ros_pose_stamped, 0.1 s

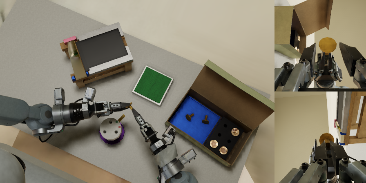R 337 -79 217, 53 85 0, 0 0 -100, 9. L 344 -49 218, 53 -85 1, -1 0 100, 37. Camera 140 -180 1380, 22 10 -97, 41 -91 0
right_pose: {position: {x: 0.3369, y: -0.0791, z: 0.2174}, orientation: {x: -0.679, y: 0.194, z: -0.195, w: 0.681}}
right_gripper: {position: 0.0087}
left_pose: {position: {x: 0.3445, y: -0.0492, z: 0.2180}, orientation: {x: 0.678, y: 0.193, z: 0.196, w: 0.681}}
left_gripper: {position: 0.0373}

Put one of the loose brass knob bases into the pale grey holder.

right_pose: {position: {x: 0.3373, y: -0.0792, z: 0.2176}, orientation: {x: -0.679, y: 0.194, z: -0.195, w: 0.681}}
right_gripper: {position: 0.0000}
left_pose: {position: {x: 0.3454, y: -0.0504, z: 0.2173}, orientation: {x: 0.678, y: 0.193, z: 0.199, w: 0.680}}
left_gripper: {position: 0.0000}
